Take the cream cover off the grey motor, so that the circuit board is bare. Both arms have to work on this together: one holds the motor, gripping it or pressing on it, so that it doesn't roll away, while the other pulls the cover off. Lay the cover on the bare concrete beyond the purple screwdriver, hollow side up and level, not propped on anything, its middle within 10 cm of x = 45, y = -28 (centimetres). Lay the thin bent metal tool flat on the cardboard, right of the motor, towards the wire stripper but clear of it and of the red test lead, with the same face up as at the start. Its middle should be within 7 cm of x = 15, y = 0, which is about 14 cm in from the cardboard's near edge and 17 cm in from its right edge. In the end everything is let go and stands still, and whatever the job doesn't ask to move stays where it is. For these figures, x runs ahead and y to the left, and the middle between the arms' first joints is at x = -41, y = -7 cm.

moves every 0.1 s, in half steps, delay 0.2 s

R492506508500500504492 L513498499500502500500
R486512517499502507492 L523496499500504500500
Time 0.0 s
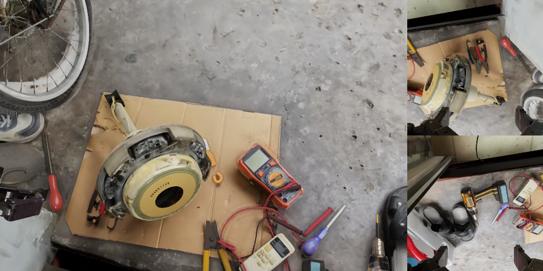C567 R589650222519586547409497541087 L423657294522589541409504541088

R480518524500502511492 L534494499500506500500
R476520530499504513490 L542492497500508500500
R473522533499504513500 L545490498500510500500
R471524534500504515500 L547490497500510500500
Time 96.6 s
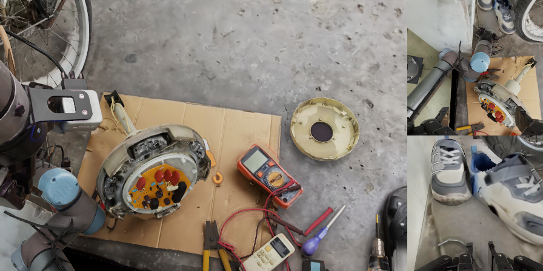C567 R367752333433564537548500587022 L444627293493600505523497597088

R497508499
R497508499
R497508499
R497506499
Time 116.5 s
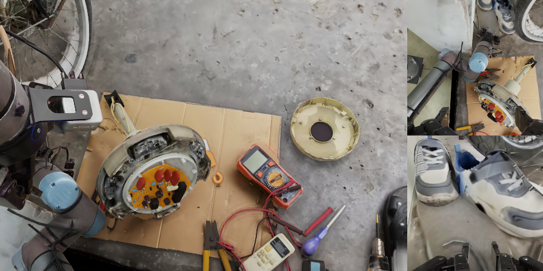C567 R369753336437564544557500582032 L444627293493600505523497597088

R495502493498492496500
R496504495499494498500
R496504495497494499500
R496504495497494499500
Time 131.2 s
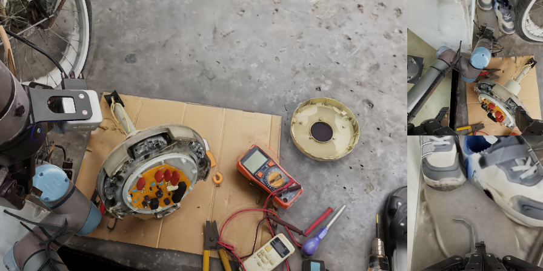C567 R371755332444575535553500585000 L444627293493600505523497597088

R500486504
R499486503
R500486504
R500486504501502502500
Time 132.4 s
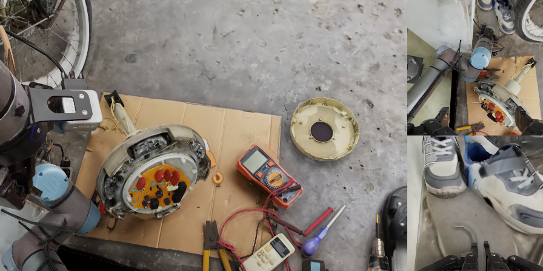C567 R370751332441573536553500585010 L444627293493600505523497597088

R494504502502496504511
R494502501502494504511
R494502501502494506511
R494502501502494506500
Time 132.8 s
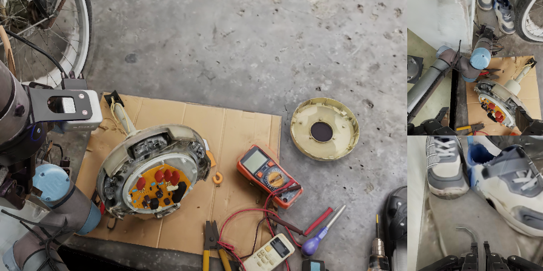C567 R369752332440572535551500586015 L444627293493600505523497597088

R494502502502496506500
R494502502502496504500
R494502502503496503510
R494502502503496503510
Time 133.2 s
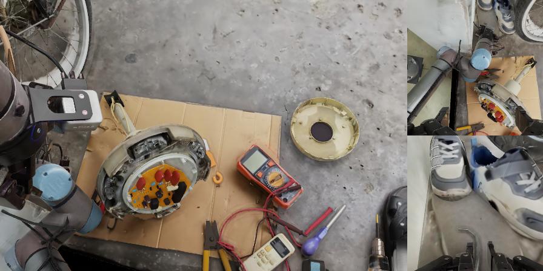C567 R368752332437570534549501587021 L444627293493600505523497597088

R494502502504496505510
R494502501502496506510
R494502501502496506500
R494502501502494506500
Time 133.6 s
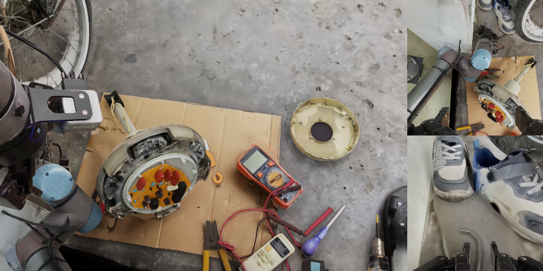C567 R367752332436569534547500588030 L444627293493600505523497597088

R494504502502496504500
R494504502502494504511
R494504502502496504511
R494502502502496506511
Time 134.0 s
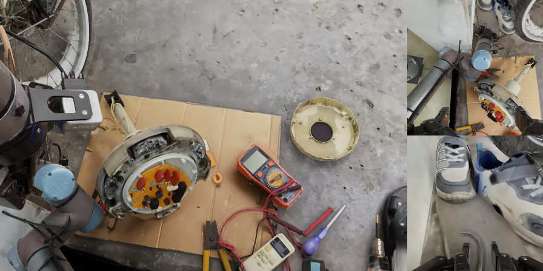C567 R366752332434567533545501589031 L444627293493600505523497597088

R494502502504496505511
R492502501504496505500
R492502501504494505500
R494502501502494504500
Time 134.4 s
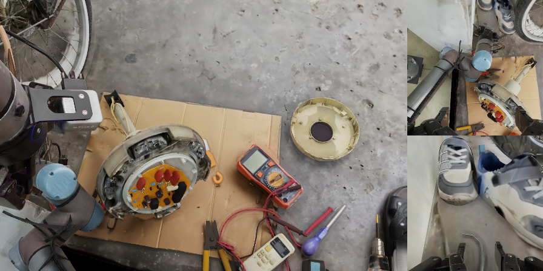C567 R365752332432566532543501590042 L444627293493600505523497597088

R494504502502494504500
R496506502502494504500
R496506502502494504500
R496508502502494504500
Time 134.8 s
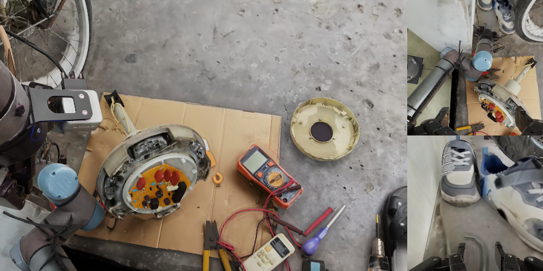C567 R364752331430564531541500591042 L444627293493600505523497597088

R496508502502494506500
R498506501502496504500
R498504501
R501504502
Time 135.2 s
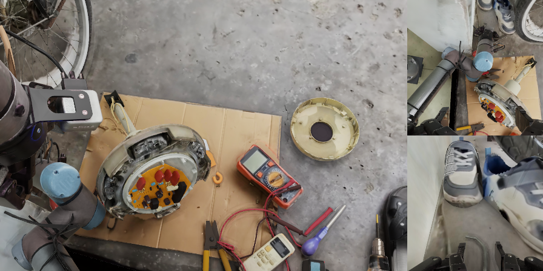C567 R363752331428563530539500592042 L444627293493600505523497597088

hold
R503502503
R503502503
hold
hold
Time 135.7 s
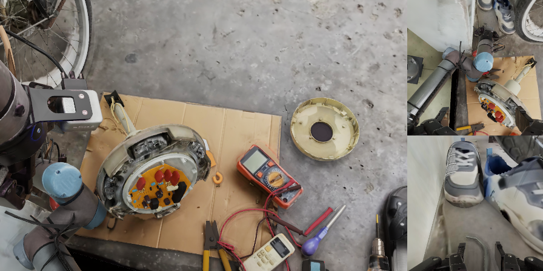C567 R363753331427562529538500593042 L444627293493600505523497597088

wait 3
R497502499
R497504497501498502500
R497506497
R494504496
R497504497
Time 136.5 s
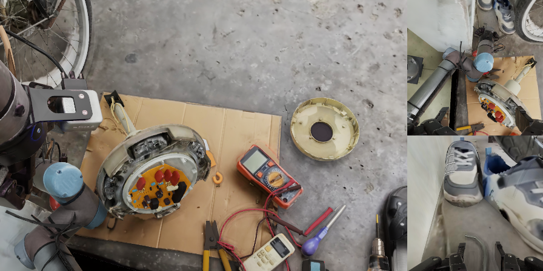C567 R363753332427562530538500593042 L444627293493600505523497597088

R497504497501496502500
R497506499
R497504499
R500504500
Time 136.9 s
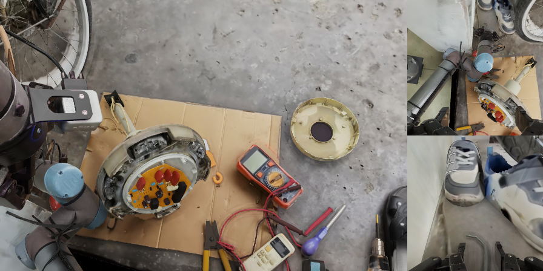C567 R363754331427561529537500593042 L444627293493600505523497597088

hold
R500502500
R500502500
hold
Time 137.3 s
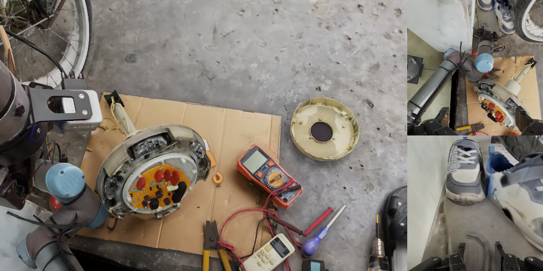C567 R363755331426561528536500593042 L444627293493600505523497597088

R498502501
R498502501
R500502500
R500504500
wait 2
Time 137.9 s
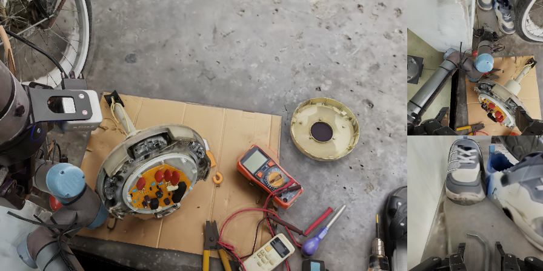C567 R363755331426561528536500593042 L444627293493600505523497597088

R500504500
hold
hold
R500504500
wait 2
R500504500
R500504500
R500506500
R500506500
R500500500
hold
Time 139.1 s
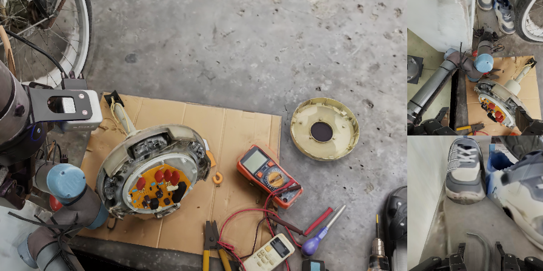C567 R363756331426561528536500593042 L444627293493600505523497597088

R500498500
R502496499
R502494499
R502492499
R502490499
R500490500
R500490500
R500490500
R500492500
R500490500
R500488500
R500490500501500502489
R500494500501500502489
R500496500501500502489
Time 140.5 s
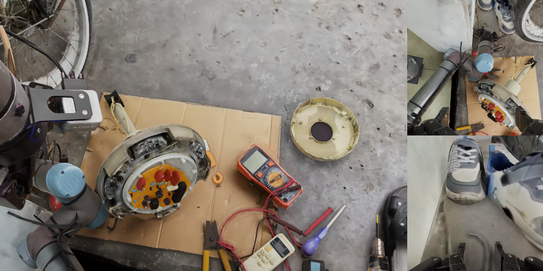C567 R363755331426561528536500593042 L444627293493600505523497597088

hold
hold
hold
hold
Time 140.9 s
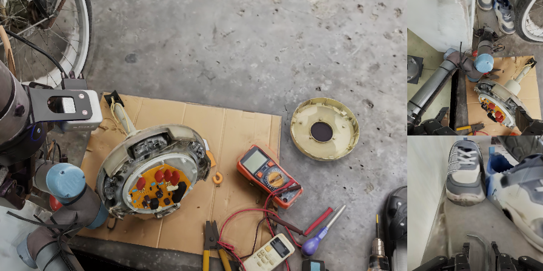C567 R363754331426561528536500593030 L444627293493600505523497597088

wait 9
R500504500
R500506500
R500506500
R500508500
R500508500
R500510500
R500508500
R500506500
R500506500
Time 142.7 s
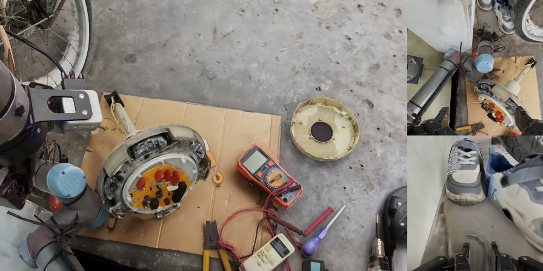C567 R363754331426560528536500593030 L444627293493600505523497597088

R500504500
R498504501
hold
hold
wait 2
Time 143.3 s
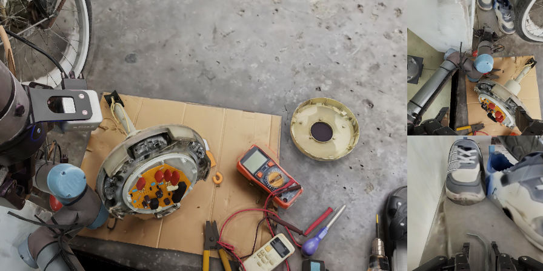C567 R363755331426560528536500593030 L444627293493600505523497597088

hold
hold
R502500499
R502502499
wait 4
R500500500
R500498500
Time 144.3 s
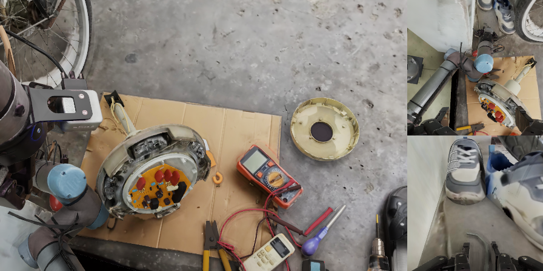C567 R363755331425560529536500593031 L444627293493600505523497597088

hold
hold
hold
hold
hold
hold
hold
hold
hold
R500496500
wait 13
R500502500
hold
hold
hold
hold
hold
hold
hold
hold
hold
hold
R500504500
hold
hold
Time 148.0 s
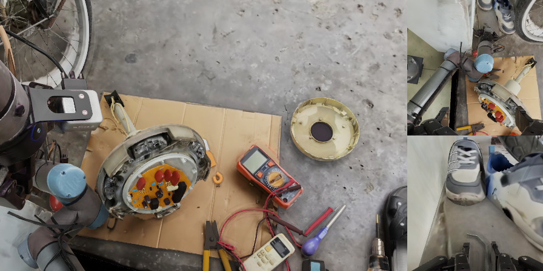C567 R363755331426560528536500593031 L444627293493600505523497597088

hold
hold
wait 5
R500500500499500498469
R500500500499500498469
